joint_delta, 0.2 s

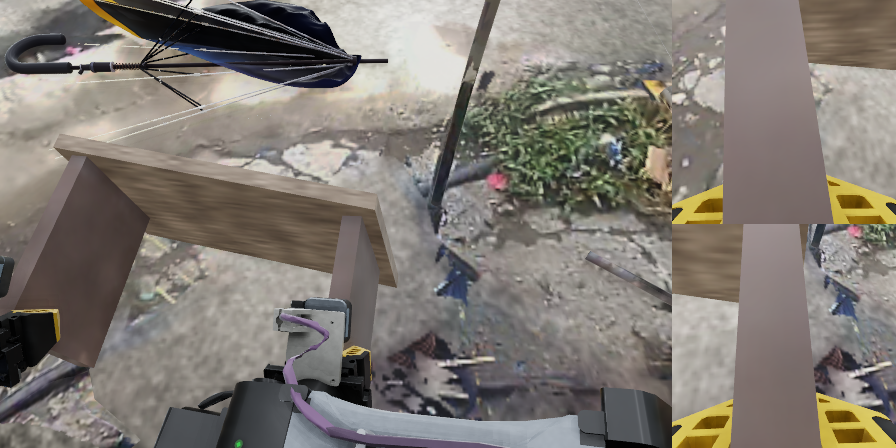R joints 79 114 92 -77 53 87, 196 7 153, 76 -24 -60, -16 -97 19, 24. L joints 38 53 37 -41 42 34, 240 358 155, 73 -28 -63, -23 -96 16, 26. Camera 3 -1 704, 55 2 -83, 1 -100 -2

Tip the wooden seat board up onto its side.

R497505499506369488496 L517512519390430536495
